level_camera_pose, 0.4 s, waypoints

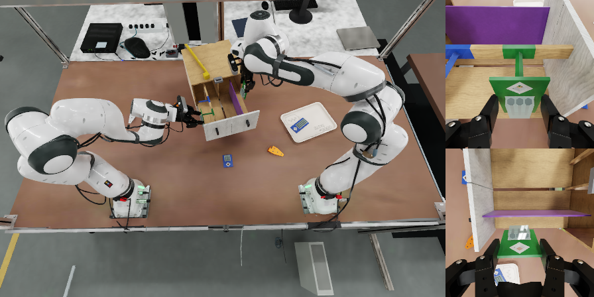R 94 820 705, -7 100 -2, -27 0 96, 57. L -136 962 614, 77 61 21, 27 -1 -96, 55. Camera 1192, -2 91 41, 100 2 0
R524705426493600498473500596057 L466740404577561521527499404055

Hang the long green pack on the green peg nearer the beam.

R524705426493600498473500596017 L469741405576561521527498404043
